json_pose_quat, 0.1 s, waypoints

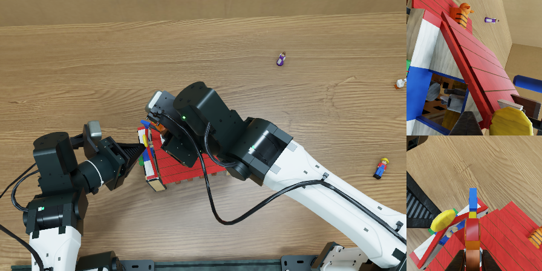R 271 98 272, 35 61 -71, 86 -51 0, 12. L 257 162 213, 57 -67 -48, 32 -35 88, 0. Camera 34 36 906, 34 -1 -94, -3 -100 0
{"right": {"position": [0.271, 0.098, 0.272], "rotation": [0.189, -0.803, -0.459, -0.329], "gripper": 0.012}, "left": {"position": [0.257, 0.162, 0.213], "rotation": [0.481, 0.803, 0.305, 0.175], "gripper": 0.000}}

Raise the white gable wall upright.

{"right": {"rotation": [0.188, -0.803, -0.461, -0.329], "gripper": 0.011}, "left": {"position": [0.258, 0.157, 0.214], "rotation": [0.479, 0.800, 0.309, 0.186]}}
